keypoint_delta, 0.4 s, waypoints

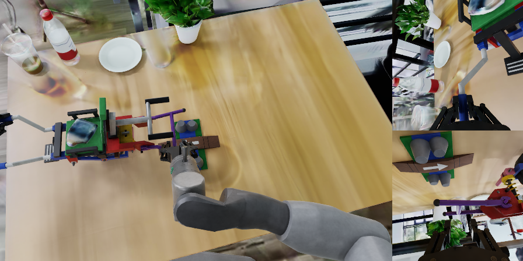R -50 715 299, -17 70 69, -98 -9 -15, 31. L -481 691 360, 62 48 62, 14 71 -69, 13. Camera 878, 0 90 43, 100 0 0

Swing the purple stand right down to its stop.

R491533531507501501498500501 L500500500498491509502510490
